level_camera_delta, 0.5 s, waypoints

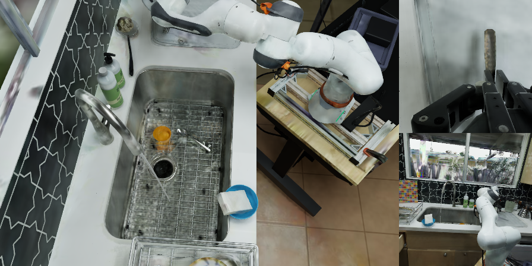R -129 1038 1149, 6 91 41, 99 0 -14, 11. Camera 1346, 0 89 46, 100 0 0

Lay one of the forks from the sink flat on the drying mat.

R488536533501495500489
